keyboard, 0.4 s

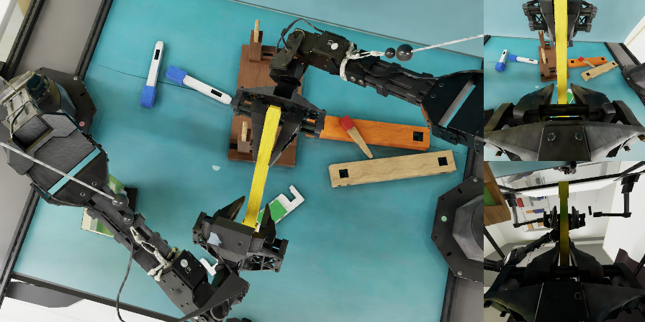R 36 743 184, -31 4 -95, 95 -8 -32, 19. L 20 812 117, 33 46 83, 94 -9 -32, 37. Camera 979, 0 97 23, 100 0 0

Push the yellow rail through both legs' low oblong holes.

R> x19 L> x4
